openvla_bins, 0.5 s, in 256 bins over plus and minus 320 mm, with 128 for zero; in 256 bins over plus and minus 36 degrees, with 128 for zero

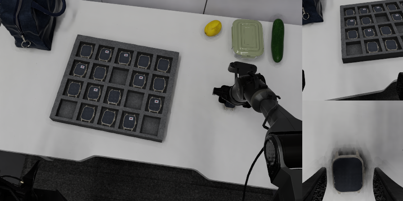R 263 -4 970, 6 16 99, 98 20 -9, 48. L -316 135 693, 20 -54 82, 95 32 -1, 100. Camera 936, 0 -36 -93

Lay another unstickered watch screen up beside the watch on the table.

78 112 120 128 128 126 104 128 128 128 128 128 128 255
